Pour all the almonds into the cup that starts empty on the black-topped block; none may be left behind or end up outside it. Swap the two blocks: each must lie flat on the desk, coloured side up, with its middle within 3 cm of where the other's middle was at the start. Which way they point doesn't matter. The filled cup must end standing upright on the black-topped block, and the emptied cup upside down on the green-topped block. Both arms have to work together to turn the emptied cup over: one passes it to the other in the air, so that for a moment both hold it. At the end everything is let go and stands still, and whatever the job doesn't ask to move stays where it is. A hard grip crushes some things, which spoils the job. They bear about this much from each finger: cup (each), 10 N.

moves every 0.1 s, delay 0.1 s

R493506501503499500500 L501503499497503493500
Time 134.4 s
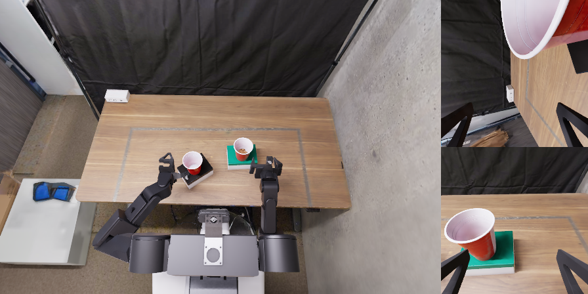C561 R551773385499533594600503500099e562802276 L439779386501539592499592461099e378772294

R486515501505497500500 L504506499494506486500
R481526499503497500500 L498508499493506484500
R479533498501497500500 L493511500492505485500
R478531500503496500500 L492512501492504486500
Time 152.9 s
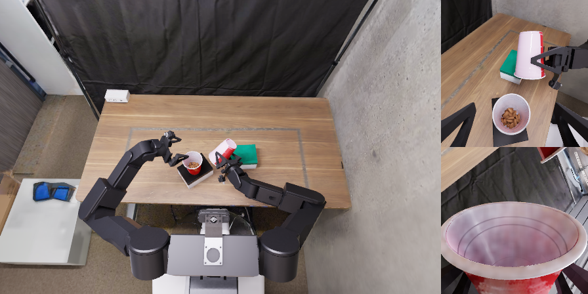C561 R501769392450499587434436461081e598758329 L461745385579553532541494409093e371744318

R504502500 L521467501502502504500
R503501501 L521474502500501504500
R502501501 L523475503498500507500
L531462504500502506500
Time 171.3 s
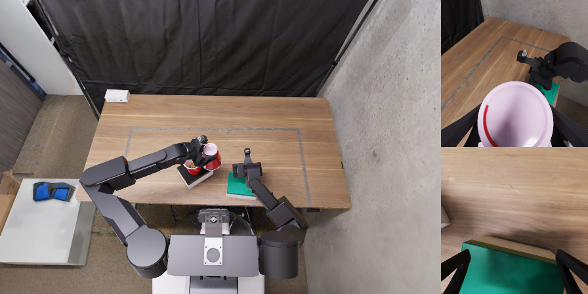C561 R532803384488588545599507512097e589782310 L492749382579552533540498408069e382718339

R534502496507486505500
R535503495506486505500e542478471
R536502497506487505500e540475474
R539504499506488503500
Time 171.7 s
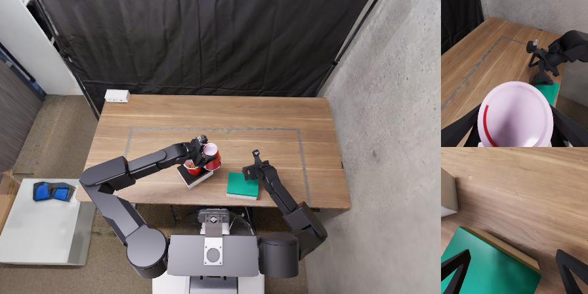C561 R540801384466580550591515538097e604775300 L492749382579552533540498408069e382718339

R538509498505488503500
R537511496504487504500
R537512496504488504500
R537513497504488503500
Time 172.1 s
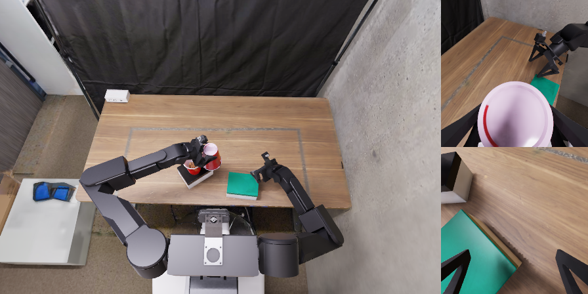C561 R549801384448570549578517560097e614766294 L492749382579552533540498408069e382718339

R534514495504488504500
R532514495504488504500
R531514495504488504500
R527512498505490503500 L511509496
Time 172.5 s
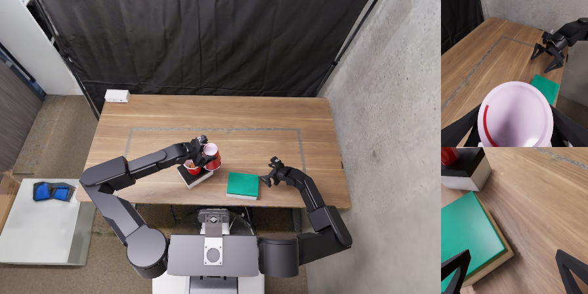C561 R556804380430559541560518578097e619761292 L492749382579552533540498408069e382719340

R524514498504491501500 L523518492
R519513496503492501500 L530523486
R516512497503493502500 L532526482498503500500
R513512495504492502500 L528526487
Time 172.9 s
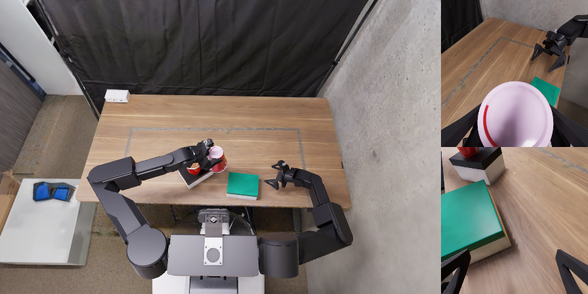C561 R562807378422553533546514587097e619760295 L499754381579551535541499409069e387723344

R509513495503491503500 L530527485
R506511495504491504500 L532527484
R507511496504492504500 L531526485e527527512
R505511493504492505500 L529527486e527528509
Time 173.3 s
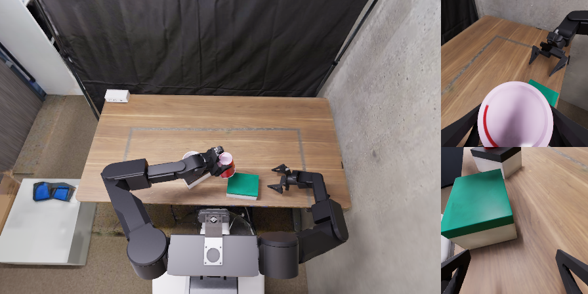C561 R564812373415547523531510594097e617761298 L510762376579551535541499409069e396730349

R504511493504491505500 L529528488
R502509492504491504500e504484516 L529525491
R502511491504491502500e505480518 L526527494
R507511488501492499500 L516522497
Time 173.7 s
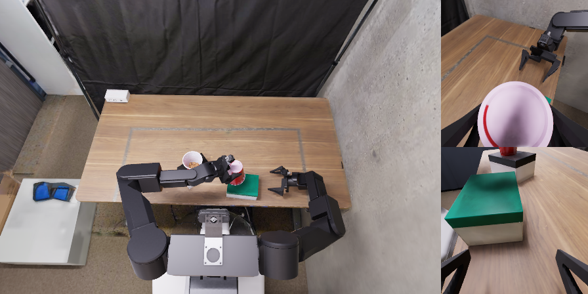C561 R563815371408536515518505598097e615761303 L522770370580550533539498408069e406739352

R512511490500495498500 L512518499498499501500
R509508494502495499500 L511516501
R508508493501495499500 L513518499
R508507494501496498500 L512516497
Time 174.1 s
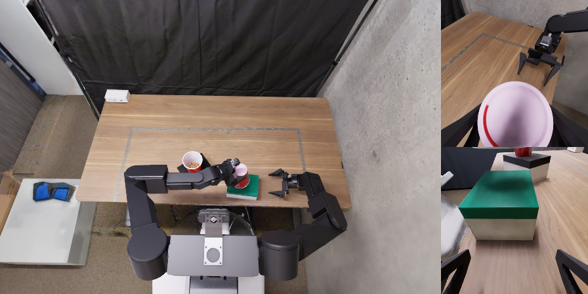C561 R563818368406533507509502600097e615758307 L527775368580550532539497408069e412743353

R508507495501498498500 L507513501
R508505496501498499500 L505513502
R508505496 L505512501e508509499
R508505497501498498500 L506512500
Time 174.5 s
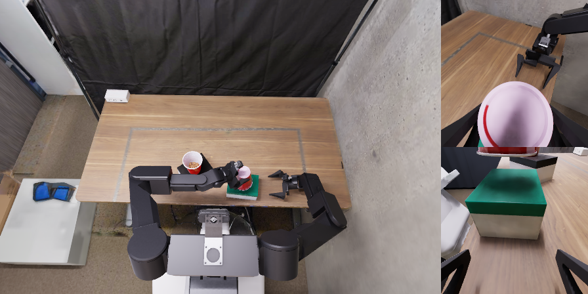C561 R563819366405532504505501600097e615757308 L530778367580550532539497408069e416746353

R507504497501498499500 L506511500
R507505496500498498500 L506508503
R506504498 L503507504
R505502499 L501506504
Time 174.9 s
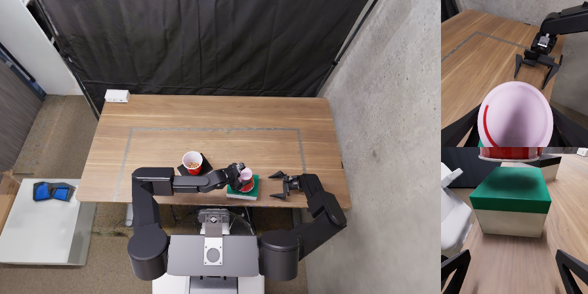C561 R564820365405531502502500600097e615757309 L532780366580551532539497408069e418748353

R505501500 L500505503
R505502499 L500505503
R504502499 L500504502
R504501499 L499503501
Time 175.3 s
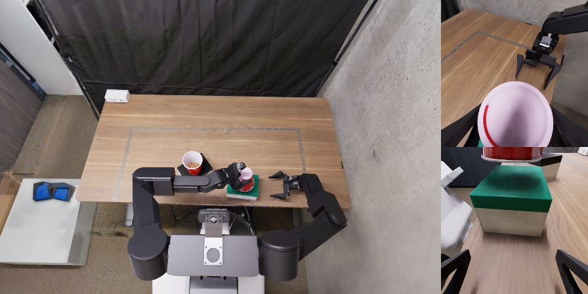C561 R564821365405532502502500600097e615756310 L533781367580551532540497408069e418748353

R503500500 L500502500
R503500500
R503500500
R502500500
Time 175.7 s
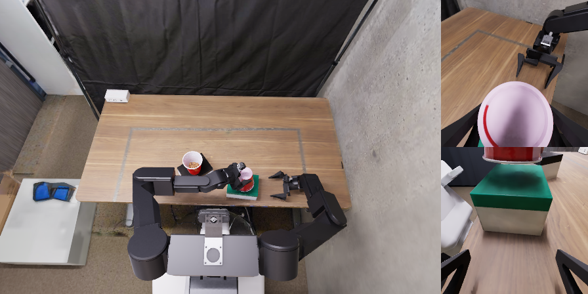C561 R564821365405533502502500600097e615756309 L533781367579551532540497408069e418748353

hold
hold
hold
L499506502
L498511503
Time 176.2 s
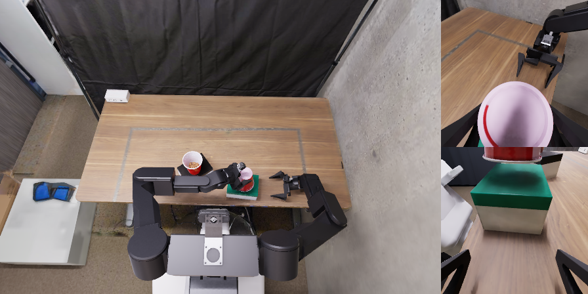C561 R565821365406533502502500600097e615756309 L533782367579551532540497408069e419749353

L496514504499499500500
L496512505
L496507504
L496507503
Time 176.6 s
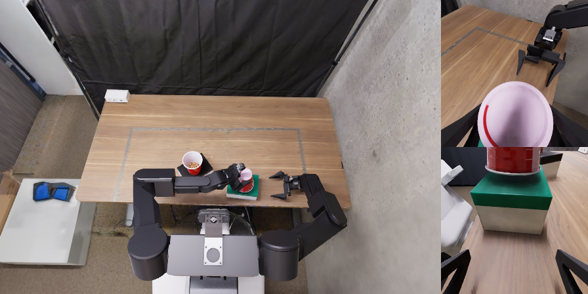C561 R565821365406533502502500600097e615756309 L533786368580551532540496408069e419750352

L497507502
L497510502
L497509503
L497506502
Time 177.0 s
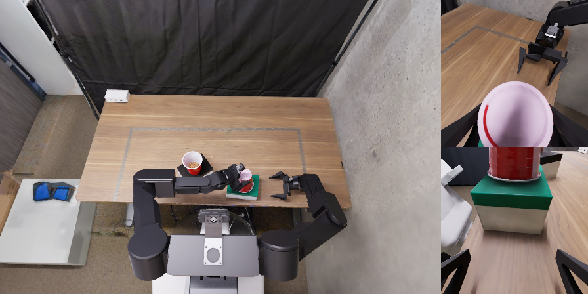C561 R565821365406533502502500600097e615756309 L533788368580551532540496408069e419751352

L497503502
L497503501
L497503501
L497503501
L497503501
L497503501
L497503501
L497503501
L498502501
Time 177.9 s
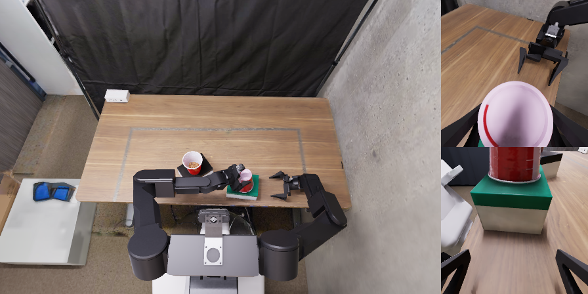C561 R565821365406533502502500600097e615756309 L533788368580550532540496408069e419751352

L498502501
L498502501
L498502501
L498502501
L498502501
L498502501
L498502501
L499502501
L499502501
L499502501
L499502501
L499502501
hold
L499502501500499501520
L499502501500499501520
L503496499501501499514
